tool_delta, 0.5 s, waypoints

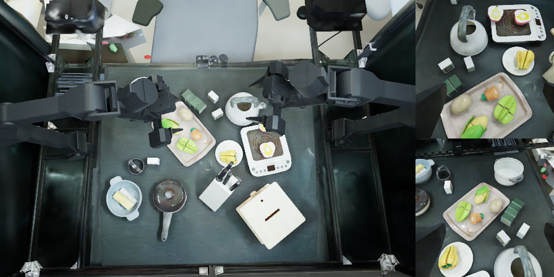R 119 700 248, -78 62 8, 11 1 99, 86. L -87 736 226, 66 74 12, 17 1 -99, 86. Camera 1000, 0 98 21, 100 0 0

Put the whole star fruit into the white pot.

R500500500 L372552643501440533501
